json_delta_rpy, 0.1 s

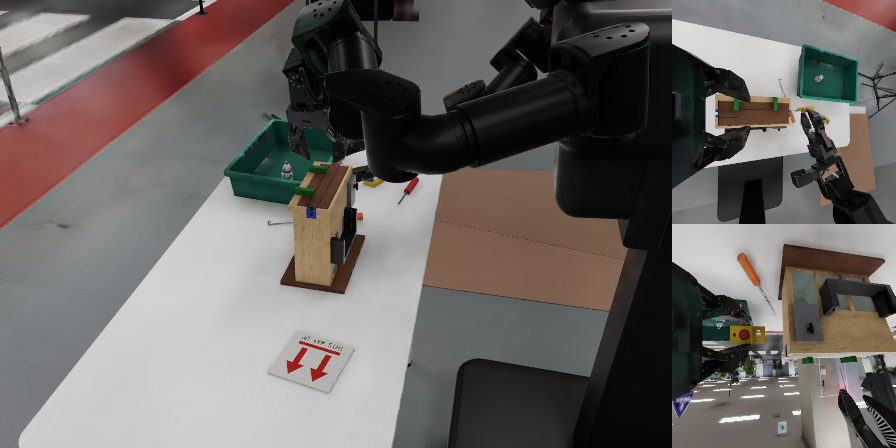R 482 -189 149, 92 25 -31, 31 2 95, 36. L 470 11 264, 1 -38 -93, -100 -3 0, 49. Camera 152 1109 837, 21 -82 -54, -97 -25 0

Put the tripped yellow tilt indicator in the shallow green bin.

{"right": {"position": {"x": 21.9, "y": -10.4, "z": 0.6}, "rotation": {"roll": -0.8, "pitch": 2.5, "yaw": 0.0}, "grip": 0.27}, "left": {"grip": 0.54}}
